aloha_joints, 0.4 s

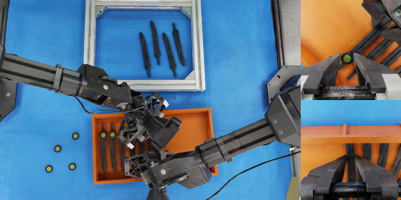R joints 25 35 -8 -6 65 -67, -181 -25 17, 11 0 -99, -7 100 -1, 12. L joints -6 24 12 -25 33 52, -100 -22 36, -27 -35 -89, -77 63 -2, 20. Camera -162 16 787, 19 -4 -98, 1 -100 4
[-0.110, 0.415, 0.218, -0.436, 0.578, 0.903, 0.30, 0.430, 0.616, -0.133, -0.100, 1.138, -1.162, 0.18]

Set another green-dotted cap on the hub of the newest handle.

[-0.118, 0.429, 0.218, -0.437, 0.581, 0.907, 0.23, 0.430, 0.616, -0.133, -0.100, 1.138, -1.162, 0.07]
